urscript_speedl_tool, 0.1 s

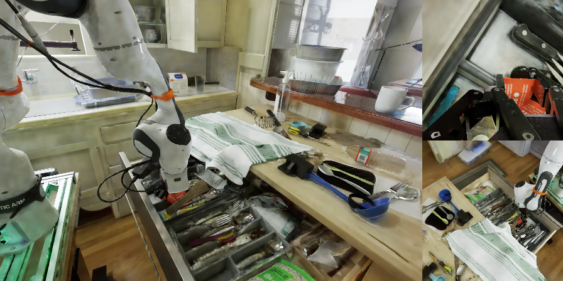R -148 553 622, -20 92 34, 41 -24 88, 39. Camera 417, 2 45 89, 100 -4 0

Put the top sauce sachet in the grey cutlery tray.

speedl(in_tool([0.041, 0.036, -0.105, 0.00, 0.00, 0.00]), a=5)
rq_move(254)
